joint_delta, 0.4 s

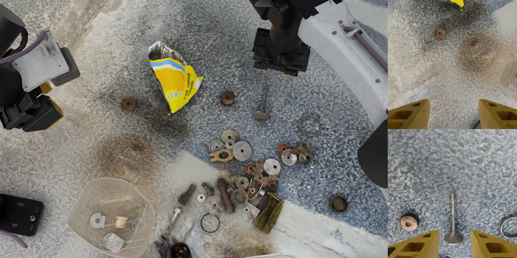R joints 40 137 132 -81 6 44, 375 -100 107, 11 -3 -99, -6 -100 2, 26. L joints -33 61 69 -75 7 16, 173 263 235, 26 -31 -91, -77 -64 0, 42. Camera -50 -17 842, 34 7 -94, 19 -98 0

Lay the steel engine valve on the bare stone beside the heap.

R501493501499499506501 L500500500500500500501
